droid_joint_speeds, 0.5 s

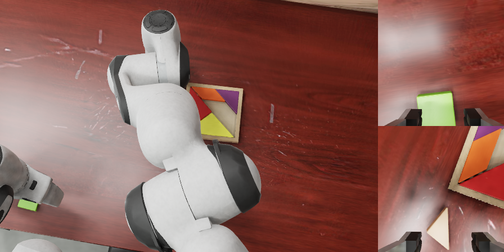R joints 43 50 -19 -89 18 135 128, 621 98 64, 1 -3 -100, -91 -42 0, 50. L joints 83 12 -36 -167 59 171 42, 250 376 53, -3 -1 -100, -15 -99 1, 41. Camera 91 -64 1226, 33 6 -94, 19 -98 0

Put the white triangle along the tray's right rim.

[0.00, 0.07, 0.00, 0.10, 0.00, -0.03, 0.03, 0.35, -0.02, 0.02, 0.12, 0.01, 0.08, 0.01, -0.09, 0.47]
